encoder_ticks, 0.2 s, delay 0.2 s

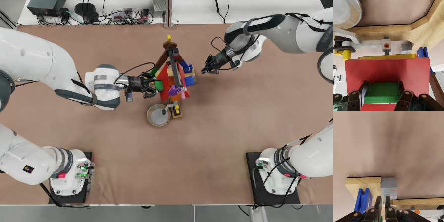R joints 12 27 10 -119 58 138 54, 517 -194 90, -11 64 -76, -99 -17 0, 7. L joints -27 12 -14 -139 -126 138 -20, 380 64 164, 16 -88 -44, 99 17 2, 51. Camera -53 19 934, 35 1 -94, 0 -100 -1
2180,2351,2163,699,2713,3623,2667,7,1735,2183,1889,466,609,3623,1825,51

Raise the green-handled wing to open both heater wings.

2180,2351,2163,699,2713,3623,2667,7,1684,2094,1839,483,979,3899,1377,11
